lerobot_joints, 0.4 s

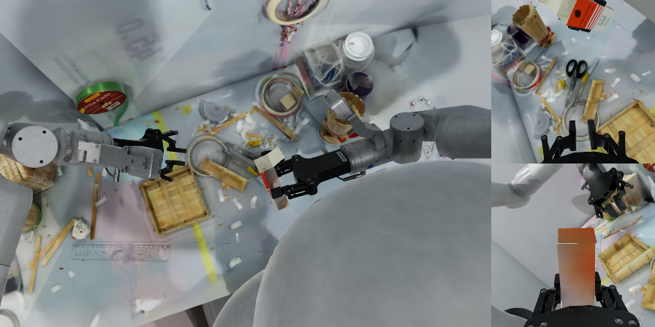R joints 46 63 -104 -102 85 -19 49, 235 -29 163, 1 100 1, 79 -1 -61, 38. L joints -43 56 57 -95 -19 -14 -71, 344 125 158, -14 -73 -67, -85 43 -29, 16. Camera 118 71 905, 22 -8 -97, -33 -94 0
{"right_j1.pos": 46.4, "right_j2.pos": 62.7, "right_j3.pos": -103.8, "right_j4.pos": -101.9, "right_j5.pos": 84.5, "right_j6.pos": -19.1, "right_j7.pos": 49.1, "right_grip.pos": 54, "left_j1.pos": -43.3, "left_j2.pos": 56.4, "left_j3.pos": 57.2, "left_j4.pos": -94.6, "left_j5.pos": -19.1, "left_j6.pos": -13.9, "left_j7.pos": -70.9, "left_grip.pos": 22}

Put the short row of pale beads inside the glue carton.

{"right_j1.pos": 46.4, "right_j2.pos": 62.7, "right_j3.pos": -103.8, "right_j4.pos": -101.9, "right_j5.pos": 84.5, "right_j6.pos": -19.1, "right_j7.pos": 49.1, "right_grip.pos": 0, "left_j1.pos": -55.1, "left_j2.pos": 50.8, "left_j3.pos": 67.9, "left_j4.pos": -95.9, "left_j5.pos": 6.1, "left_j6.pos": -16.4, "left_j7.pos": -72.8, "left_grip.pos": 15}
